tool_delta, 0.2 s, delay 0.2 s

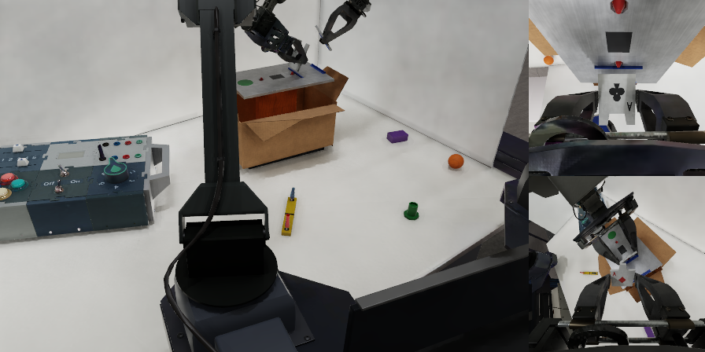R 139 318 1007, -66 72 -20, 7 33 94, 43. L 67 360 1009, 70 63 33, -43 1 90, 43. Camera 586, 0 56 83, 100 0 0

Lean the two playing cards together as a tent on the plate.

R502522498508505465490 L500500500500500500489
